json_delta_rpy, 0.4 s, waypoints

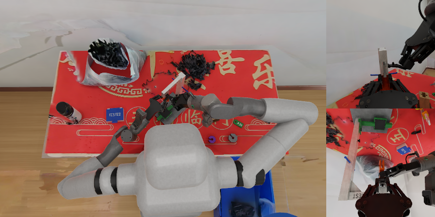R 328 -25 322, 40 47 -79, -77 63 -2, 17. L 363 16 290, 64 -71 27, -74 -67 0, 15. Camera 0 44 1200, 32 -1 -95, -5 -100 0

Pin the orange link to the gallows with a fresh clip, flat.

{"right": {"position": {"x": 3.5, "y": 1.6, "z": -0.7}, "rotation": {"roll": 0.2, "pitch": 0.1, "yaw": -0.1}, "grip": 0.00}, "left": {"position": {"x": -1.1, "y": 0.8, "z": 2.2}, "rotation": {"roll": 0.0, "pitch": -0.1, "yaw": -0.1}, "grip": 0.00}}
